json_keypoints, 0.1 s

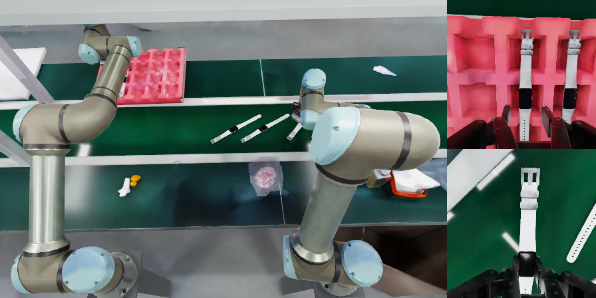R 608 -364 60, 17 -15 -97, 65 76 0, 23. L 900 486 95, 14 1 -99, -2 100 1, 45. Camera -99 -4 1026, 51 0 -86, -2 -100 -1
{"right": {"points": [587.5, -346.0, 177.2, 594.4, -380.0, 60.4, 622.1, -347.7, 60.4]}, "left": {"points": [882.9, 485.2, 214.0, 899.4, 518.8, 95.4, 900.5, 453.4, 95.1]}}

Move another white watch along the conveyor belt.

{"right": {"points": [579.3, -311.9, 176.8, 592.6, -339.1, 60.3, 606.5, -324.5, 60.2]}, "left": {"points": [882.7, 485.2, 214.1, 899.4, 518.7, 95.5, 900.4, 453.5, 95.1]}}
